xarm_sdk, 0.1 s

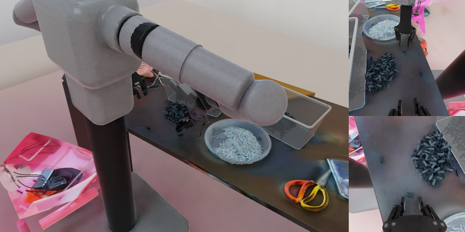R 231 -133 44, 9 49 -87, 98 -18 0, 30. L 221 105 86, 2 -67 -74, -100 -3 0, 27. Camera -387 -752 767, 54 59 -61, 74 -68 0
right.set_servo_cartesian([231.4, -132.8, 44.3, 179.7, -29.8, 80.0])
right.set_gripper_position(360)
left.set_servo_cartesian([221.0, 104.6, 85.9, -179.8, -42.1, -88.6])
left.set_gripper_position(327)

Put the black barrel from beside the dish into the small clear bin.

right.set_servo_cartesian([227.1, -129.1, 41.1, 180.3, -29.9, 80.9])
right.set_gripper_position(363)
left.set_servo_cartesian([220.9, 104.5, 86.0, -179.8, -42.1, -88.7])
left.set_gripper_position(329)
